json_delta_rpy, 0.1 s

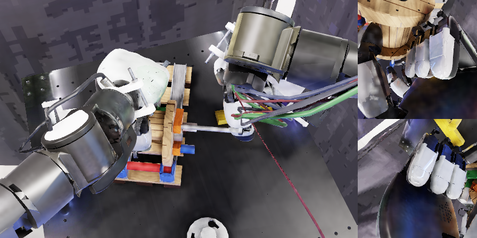R 439 -110 109, -36 37 -86, -80 35 48, 11, tips 33 88 68, 33 51 73, 25 75 6, 39 75 -6, 52 74 -22. L 497 37 115, -7 -24 -97, 93 -37 2, 45, tips 22 -104 71, 21 -32 73, 23 -72 9, 39 -70 -3, 56 -67 -12. Camera 171 74 698, 47 -14 -87, -29 -96 0

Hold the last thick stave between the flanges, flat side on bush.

{"right": {"grip": 0.00}, "left": {"grip": 0.00}}
